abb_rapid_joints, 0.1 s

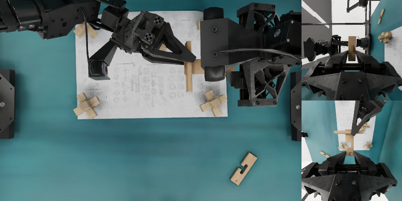R joints -16 -13 17 4 72 -16, 74 -136 245, 0 25 -97, 100 1 0, 27. L joints 28 20 19 -112 66 -136, 87 -58 233, -49 -87 0, 0 0 -100, 27. Camera -4 6 698, 2 0 -100, 1 -100 0
T_ROB_R: MoveAbsJ [-15.6,-13.1,17.3,3.9,71.6,-15.9], vmax, fine, tool0;
T_ROB_R: g_MoveTo 26.9;
T_ROB_L: MoveAbsJ [28.1,20.1,19.1,-112.1,65.6,-136.1], vmax, fine, tool0;
T_ROB_L: g_MoveTo 26.8;

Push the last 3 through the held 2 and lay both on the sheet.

T_ROB_R: MoveAbsJ [-14.8,-13.2,18.0,3.9,71.1,-15.7], vmax, fine, tool0;
T_ROB_R: g_MoveTo 0.0;
T_ROB_L: MoveAbsJ [28.1,20.2,18.7,-111.6,65.8,-136.6], vmax, fine, tool0;
T_ROB_L: g_MoveTo 0.0;
